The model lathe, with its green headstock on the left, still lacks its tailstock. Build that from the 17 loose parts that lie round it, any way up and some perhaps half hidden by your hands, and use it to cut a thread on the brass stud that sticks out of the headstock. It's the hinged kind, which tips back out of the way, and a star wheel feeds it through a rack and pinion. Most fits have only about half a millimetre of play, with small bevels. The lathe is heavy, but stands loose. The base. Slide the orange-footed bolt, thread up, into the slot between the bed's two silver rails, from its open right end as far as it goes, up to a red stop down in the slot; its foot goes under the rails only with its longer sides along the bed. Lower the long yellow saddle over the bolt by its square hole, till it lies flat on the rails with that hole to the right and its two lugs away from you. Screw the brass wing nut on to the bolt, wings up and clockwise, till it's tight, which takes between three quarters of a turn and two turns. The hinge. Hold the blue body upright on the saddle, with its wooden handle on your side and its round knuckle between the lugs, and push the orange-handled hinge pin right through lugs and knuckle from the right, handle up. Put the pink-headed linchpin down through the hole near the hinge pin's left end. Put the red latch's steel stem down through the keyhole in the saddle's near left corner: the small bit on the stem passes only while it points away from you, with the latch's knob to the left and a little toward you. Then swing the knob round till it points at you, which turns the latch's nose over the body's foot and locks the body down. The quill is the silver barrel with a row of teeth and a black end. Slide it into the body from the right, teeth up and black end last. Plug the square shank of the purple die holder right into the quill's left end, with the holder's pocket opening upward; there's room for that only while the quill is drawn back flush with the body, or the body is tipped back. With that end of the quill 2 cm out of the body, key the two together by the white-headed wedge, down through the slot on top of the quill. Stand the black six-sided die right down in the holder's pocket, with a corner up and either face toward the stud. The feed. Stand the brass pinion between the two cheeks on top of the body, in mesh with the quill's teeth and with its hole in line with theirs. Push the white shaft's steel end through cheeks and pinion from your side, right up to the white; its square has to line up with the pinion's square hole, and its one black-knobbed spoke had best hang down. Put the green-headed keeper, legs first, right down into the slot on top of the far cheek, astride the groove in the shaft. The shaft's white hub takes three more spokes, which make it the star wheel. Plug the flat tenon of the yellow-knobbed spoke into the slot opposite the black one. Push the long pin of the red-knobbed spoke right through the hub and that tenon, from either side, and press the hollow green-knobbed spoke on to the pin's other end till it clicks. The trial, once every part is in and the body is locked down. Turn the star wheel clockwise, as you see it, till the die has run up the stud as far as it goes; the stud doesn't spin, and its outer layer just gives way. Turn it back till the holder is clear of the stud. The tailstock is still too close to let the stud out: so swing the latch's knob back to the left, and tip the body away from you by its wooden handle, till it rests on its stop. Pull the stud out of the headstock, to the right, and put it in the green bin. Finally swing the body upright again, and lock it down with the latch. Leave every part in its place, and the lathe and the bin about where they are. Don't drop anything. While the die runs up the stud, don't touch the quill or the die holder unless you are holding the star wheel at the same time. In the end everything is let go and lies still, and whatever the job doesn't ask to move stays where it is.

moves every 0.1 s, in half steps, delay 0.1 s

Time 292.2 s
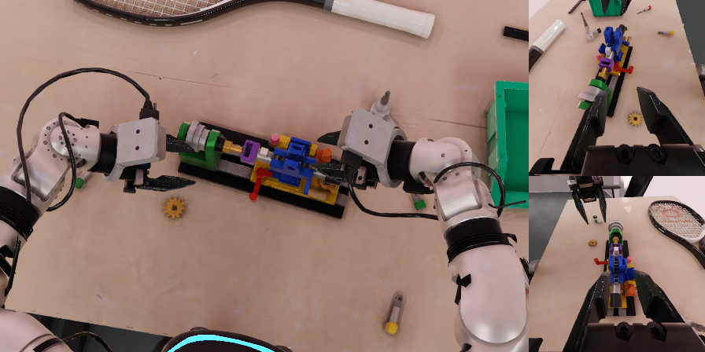C574 R518704315418552525528498596032e558668260 L474710310583554509510501400040e423671267

L463488489505472493500
L449494490505466493500
L425502484503458495500
L432500487507458493500
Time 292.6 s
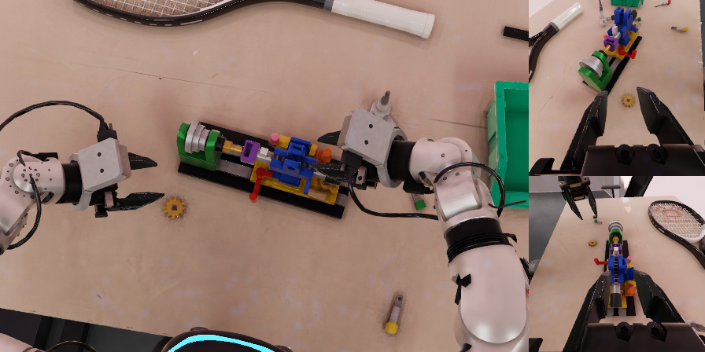C574 R518704315418552525528498596032e558668260 L464712306581554525529501404040e418665258

L431502491507456493500
L427506492505454493500
L424510497503454495500
L420514498503454495500
